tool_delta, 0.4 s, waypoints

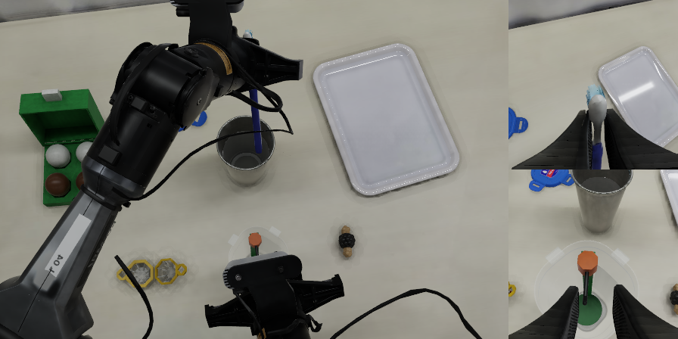R 15 729 106, -13 71 69, 98 -2 21, 24. L -8 605 341, 30 78 56, 95 -22 -20, 9. Camera 914, 0 95 31, 100 0 0

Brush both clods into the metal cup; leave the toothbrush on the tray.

R531531500503499478506 L463518534487474455493
